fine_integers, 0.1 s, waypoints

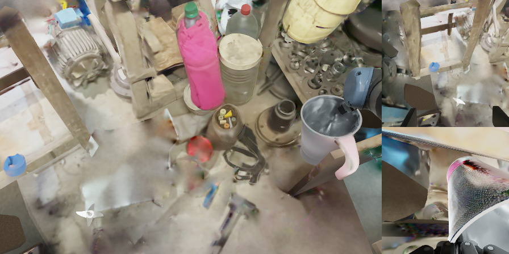R 379 -512 316, 17 27 -95, -19 95 24, 4. L 380 288 689, 50 1 -86, -2 -100 -2, 88. Camera 151 18 1109, 39 -16 -91, -39 -92 0
37946,-51151,31636,-2418,29125,3808,428,37965,28773,68900,-30196,327,-8168,8759

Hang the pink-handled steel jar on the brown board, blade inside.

37915,-51159,31657,-2419,29117,3803,3963,37965,28773,68901,-30196,327,-8168,8760
